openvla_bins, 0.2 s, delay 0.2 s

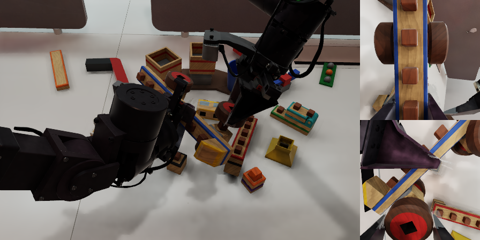R 87 -16 491, -46 75 47, 11 -48 87, 51. L 11 -7 533, 45 -31 84, 36 -79 -49, 31. Camera 533, 2 -68 -74

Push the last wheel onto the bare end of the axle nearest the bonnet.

128 128 128 128 128 128 30 128 128 128 128 128 128 0
